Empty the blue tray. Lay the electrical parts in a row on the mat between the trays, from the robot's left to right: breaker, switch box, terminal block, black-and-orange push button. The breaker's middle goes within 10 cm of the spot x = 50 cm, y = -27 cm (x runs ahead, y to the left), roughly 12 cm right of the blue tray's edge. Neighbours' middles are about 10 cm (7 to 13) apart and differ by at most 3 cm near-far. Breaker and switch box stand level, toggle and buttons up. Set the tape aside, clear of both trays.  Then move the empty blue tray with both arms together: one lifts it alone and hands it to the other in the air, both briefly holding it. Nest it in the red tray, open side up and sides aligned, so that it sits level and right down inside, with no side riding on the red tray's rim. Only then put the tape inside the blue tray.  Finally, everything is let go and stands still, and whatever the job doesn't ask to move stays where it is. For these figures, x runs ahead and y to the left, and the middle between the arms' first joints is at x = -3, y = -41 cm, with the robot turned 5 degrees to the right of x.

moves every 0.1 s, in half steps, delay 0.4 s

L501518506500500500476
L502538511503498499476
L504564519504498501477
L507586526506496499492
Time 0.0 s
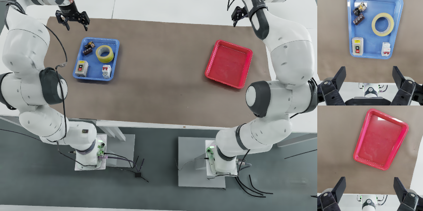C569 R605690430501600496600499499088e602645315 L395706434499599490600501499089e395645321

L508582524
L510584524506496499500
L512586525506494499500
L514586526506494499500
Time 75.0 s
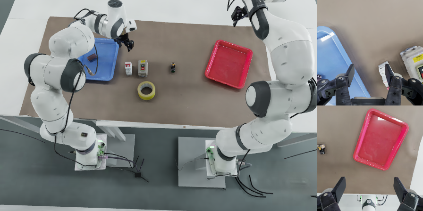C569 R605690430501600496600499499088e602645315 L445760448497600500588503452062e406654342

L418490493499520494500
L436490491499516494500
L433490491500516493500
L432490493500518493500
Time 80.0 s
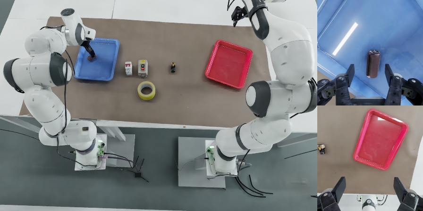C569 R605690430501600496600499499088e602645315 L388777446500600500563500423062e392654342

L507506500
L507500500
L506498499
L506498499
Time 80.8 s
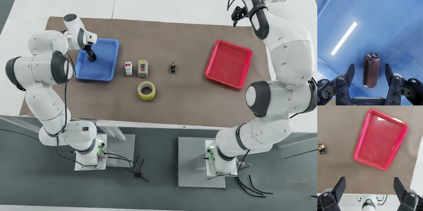C569 R605690430501600496600499499088e602645315 L388782446501600500565499424062e392655344

L498500496499500502470
L495498497499502502470
L495498497499502502470
L495498497
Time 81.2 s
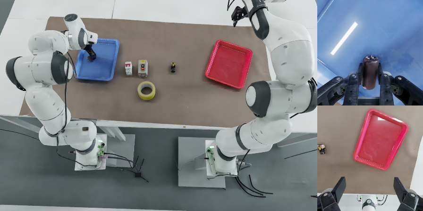C569 R605690430501600496600499499088e602645315 L389782446501600500566500425030e392655344

L495498497
L496498495
L496498495
L498482496
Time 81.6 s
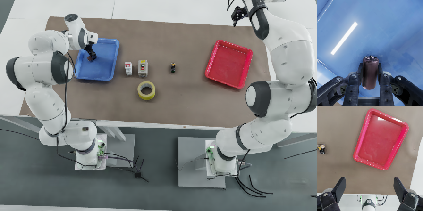C569 R605690430501600496600499499088e602645315 L389782446500600500565500424030e392655344

L498464496
L498434496
L498406499
L499388502
L498384503
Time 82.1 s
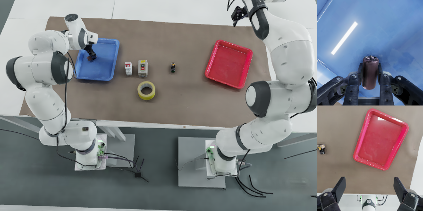C569 R605690430501600496600499499088e602645315 L389781446500600500565500424030e392654342

L498404503
L499424504
L498456506
L500478507
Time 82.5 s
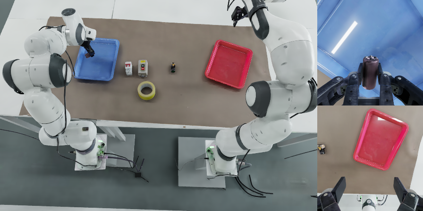C569 R605690430501600496600499499088e602645315 L389768445499600499565500424030e393651338

L500490507
L500494507
L500494507
L500494507
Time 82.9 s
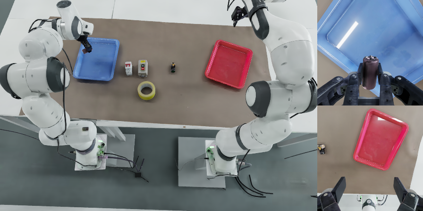C569 R605690430501600496600499499088e602645315 L389760445499600500565500424030e393649333

L502496508
L503498507
L501502506
L502504504
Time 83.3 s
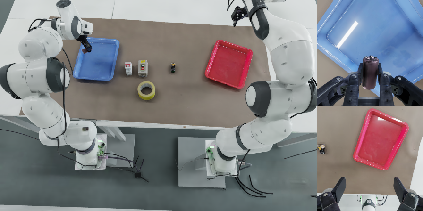C569 R605690430501600496600499499088e602645315 L388759445499600500565500424030e393649333

L502506504
L502506504
L502504504
L503502502
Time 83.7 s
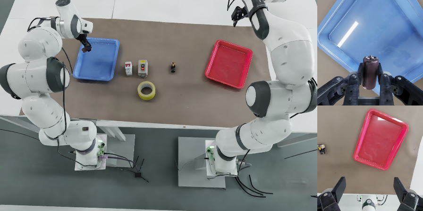C569 R605690430501600496600499499088e602645315 L388759445499600500565500424030e393649334

hold
hold
hold
hold
L525498495501494498490
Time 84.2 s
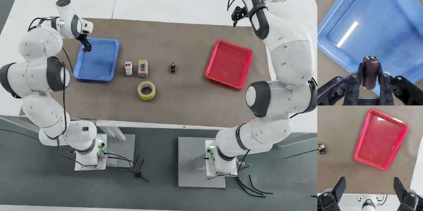C569 R605690430501600496600499499088e602645315 L388759446499600499565500424030e393649334

L549498492501488498490
L575498485500482500490
L593498480502480501490
L602498474502480501490
L599498470502478501490
L594498467502478501490
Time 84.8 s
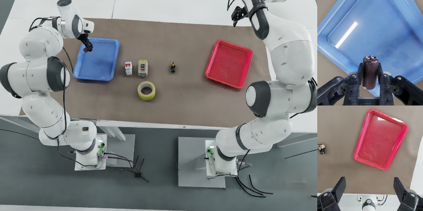C569 R605690430501600496600499499088e602645315 L393759446500600499569499427030e394650334

L591496465502478504490
L567494468503482502490
L566494467502482504490
L568494466504482505490
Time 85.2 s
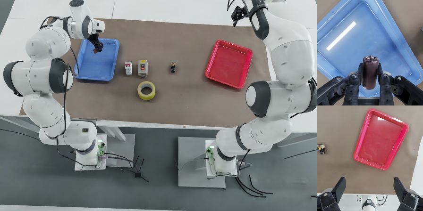C569 R605690430501600496600499499088e602645315 L409760445501600499576498435030e397649334

L577494465504480505490
L563494467504484505490
L564494469504484505490
L563494470504482505490
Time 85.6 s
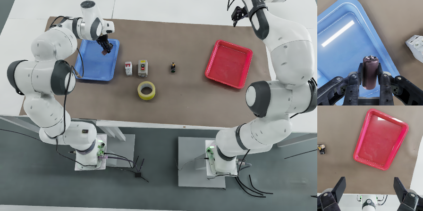C569 R605690430501600496600499499088e602645315 L423760442502600498583498445030e400649334

L573494470504480505490
L560494475506484506490
L563494477506484506490
L567496480506482506490
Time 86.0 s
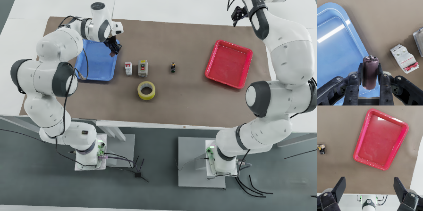C569 R605690430501600496600499499088e602645315 L434760440502600498588497452030e402649333

L574496482506480506490
L561496488506484506490
L566498491506484506490
L570500492504482505490
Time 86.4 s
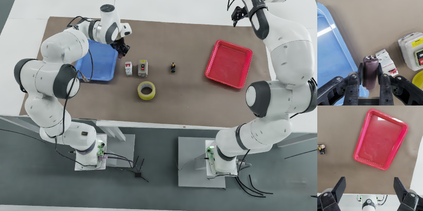C569 R605690430501600496600499499088e602645315 L446759436502600497592497461030e404649333

L579504493504480505490
L567506497503486507490
L570506496503486507490
L574506494503484507490
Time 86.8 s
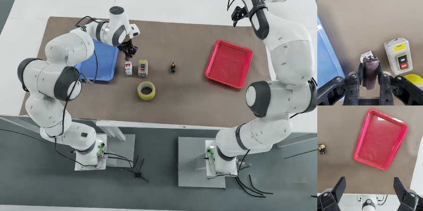C569 R605690430501600496600499499088e602645315 L457758433502600498595497470030e406650333

L582504492503480507490
L567504494503484507490
L569504494501484506490
L572504493501482506490
